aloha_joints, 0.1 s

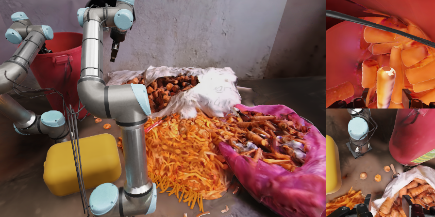R joints -33 -110 -39 -112 110 -268, 373 177 548, -20 30 -93, 57 81 14, 53. L joints 142 -114 101 -92 -98 29, 154 676 423, 26 11 -96, -39 92 0, 56. Camera -88 -784 982, 52 61 -61, 76 -65 0
[2.483, -1.982, 1.765, -1.609, -1.716, 0.501, 0.63, -0.573, -1.926, -0.682, -1.954, 1.913, -4.672, 0.60]

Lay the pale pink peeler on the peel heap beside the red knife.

[2.486, -1.982, 1.759, -1.602, -1.716, 0.503, 0.64, -0.573, -1.926, -0.682, -1.954, 1.913, -4.672, 0.60]
